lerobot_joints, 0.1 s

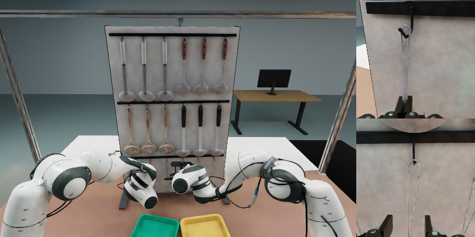R joints 27 33 26 -96 -94 129 111, 621 -12 255, 87 -3 -49, -2 -100 2, 42. L joints -41 22 2 -121 103 117 -143, 640 286 223, 87 43 -24, 44 -90 -1, 6. Camera -394 -2 1057, 92 1 -38, 2 -100 0
{"right_j1.pos": 27.2, "right_j2.pos": 32.7, "right_j3.pos": 25.7, "right_j4.pos": -95.5, "right_j5.pos": -94.1, "right_j6.pos": 128.8, "right_j7.pos": 111.1, "right_grip.pos": 48, "left_j1.pos": -40.5, "left_j2.pos": 22.0, "left_j3.pos": 2.1, "left_j4.pos": -120.8, "left_j5.pos": 103.1, "left_j6.pos": 116.6, "left_j7.pos": -143.1, "left_grip.pos": 7}

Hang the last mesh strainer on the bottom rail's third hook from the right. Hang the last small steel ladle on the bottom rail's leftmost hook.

{"right_j1.pos": 27.4, "right_j2.pos": 31.5, "right_j3.pos": 26.4, "right_j4.pos": -96.7, "right_j5.pos": -91.7, "right_j6.pos": 127.3, "right_j7.pos": 110.9, "right_grip.pos": 48, "left_j1.pos": -40.4, "left_j2.pos": 22.4, "left_j3.pos": 1.8, "left_j4.pos": -120.4, "left_j5.pos": 103.0, "left_j6.pos": 116.5, "left_j7.pos": -143.1, "left_grip.pos": 0}
